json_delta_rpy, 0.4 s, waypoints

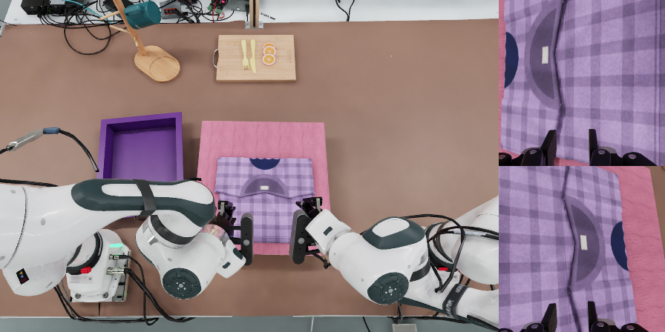R 91 -111 210, 56 29 -78, 82 -7 57, 31. L 86 84 176, 52 -19 -83, -85 1 -53, 32. Camera -87 23 1038, 35 1 -94, -1 -100 -1

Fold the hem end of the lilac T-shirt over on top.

{"right": {"position": {"x": -49.5, "y": -21.6, "z": -24.8}, "rotation": {"roll": -12.4, "pitch": 20.5, "yaw": -3.4}, "grip": 0.43}, "left": {"position": {"x": -44.1, "y": 9.0, "z": 9.4}, "rotation": {"roll": 5.9, "pitch": 17.9, "yaw": 2.4}, "grip": 0.42}}
